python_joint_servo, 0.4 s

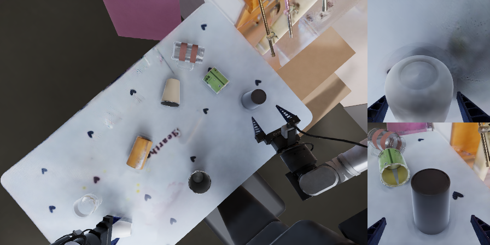R joints -19 -69 95 -125 55 91 40, 265 -337 109, 90 -24 -37, -26 -97 0, 102. L joints -25 47 -6 -66 58 96 50, 291 398 28, -18 -17 -97, 71 -70 -1, 78. Camera 407 -54 930, 4 -3 -100, -65 -76 0
right.servo_j([-0.331, -1.200, 1.657, -2.179, 0.957, 1.595, 0.692])
right.gripper.move(0.102)
left.servo_j([-0.432, 0.821, -0.098, -1.145, 1.008, 1.679, 0.878])
left.gripper.move(0.078)

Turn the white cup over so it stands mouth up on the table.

right.servo_j([-0.281, -1.195, 1.614, -2.151, 0.998, 1.575, 0.694])
left.servo_j([-0.202, 0.892, -0.145, -1.594, 0.908, 1.524, 0.600])
left.gripper.move(0.079)
